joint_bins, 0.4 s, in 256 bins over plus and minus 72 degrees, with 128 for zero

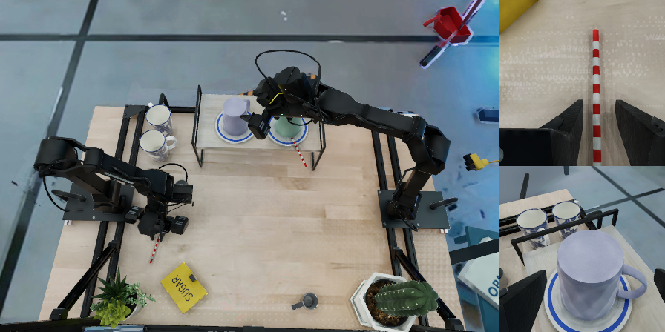R joints -24 102 93 -23 0 0, 220 23 286, 36 77 -53, 91 -41 2, 79. L joints 2 85 28 -41 39 106, -103 312 16, -63 12 -77, 19 98 0, 23. Camera -289 16 1026, 40 1 -92, 2 -100 0

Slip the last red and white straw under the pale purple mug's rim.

128 128 128 128 128 128 255 128 131 127 132 128 128 71
